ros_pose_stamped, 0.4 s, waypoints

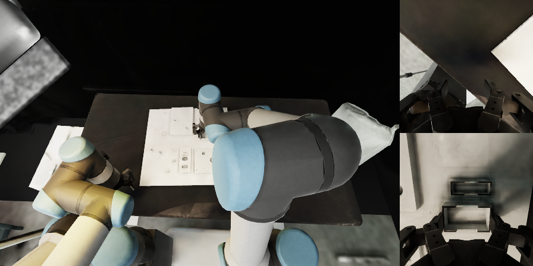R 456 -17 31, -1 -1 -100, 3 -100 1, 63. L 176 291 105, -16 -16 -97, 72 -69 0, 56. Camera -16 2 894, 49 2 -87, 2 -100 -2
right_pose: {position: {x: 0.4561, y: -0.0167, z: 0.0310}, orientation: {x: 1.000, y: 0.013, z: -0.005, w: 0.004}}
right_gripper: {position: 0.0633}
left_pose: {position: {x: 0.1761, y: 0.2907, z: 0.1052}, orientation: {x: 0.914, y: 0.388, z: -0.105, w: 0.044}}
left_gripper: {position: 0.0560}

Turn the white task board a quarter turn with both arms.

right_pose: {position: {x: 0.4573, y: -0.0226, z: 0.0299}, orientation: {x: 1.000, y: 0.010, z: -0.002, w: 0.003}}
right_gripper: {position: 0.0233}
left_pose: {position: {x: 0.1762, y: 0.2905, z: 0.1052}, orientation: {x: 0.914, y: 0.389, z: -0.106, w: 0.044}}
left_gripper: {position: 0.0558}
